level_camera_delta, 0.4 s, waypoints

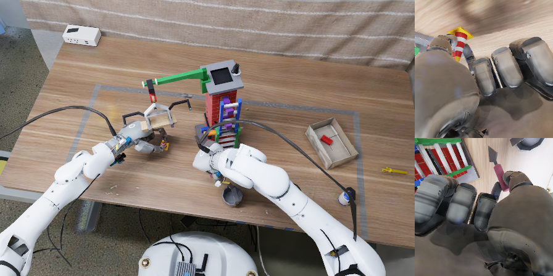R 22 972 398, 36 93 8, 60 -16 -78, 9, tips -44 -153 230, -43 -169 230, -20 -143 134, 1 -143 131, 21 -149 124. L -149 1063 551, 49 87 -2, 10 -4 99, 10, tips -61 155 216, -61 174 217, -32 149 122, -11 151 120, 9 156 112. Camera 1116, 0 88 48, 100 0 0

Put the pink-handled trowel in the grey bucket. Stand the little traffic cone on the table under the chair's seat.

R463516469484515505491m500500500 L502521498500503500490t500500500
